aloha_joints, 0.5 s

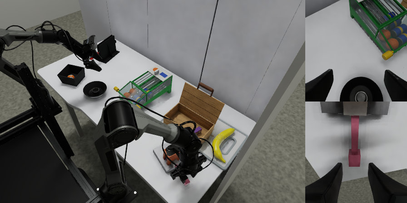R joints -31 90 -44 -10 44 -100, 213 -451 62, -2 -9 -100, 97 -26 0, 38. L joints -3 69 -43 -30 36 53, 293 212 191, 52 -38 -77, -59 -81 0, 80. Camera -122 -603 836, 48 49 -73, 72 -70 0
[-0.054, 1.197, -0.754, -0.519, 0.634, 0.923, 0.80, -0.546, 1.567, -0.760, -0.167, 0.766, -1.746, 0.38]

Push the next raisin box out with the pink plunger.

[-0.054, 1.197, -0.754, -0.519, 0.634, 0.923, 0.80, -0.539, 1.625, -0.716, -0.201, 0.664, -1.700, 0.37]
